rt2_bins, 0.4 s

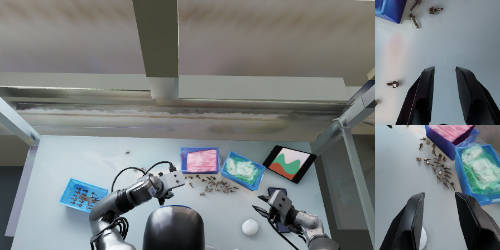R 188 -246 131, 47 69 -54, 82 -57 -2, 32. L 237 37 56, 10 -38 -92, -94 -34 4, 23. Camera 1 -7 1031, 45 -1 -89, 1 -100 2

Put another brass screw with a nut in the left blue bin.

0 128 128 128 128 128 128 157 128 94 121 127 127 114 180
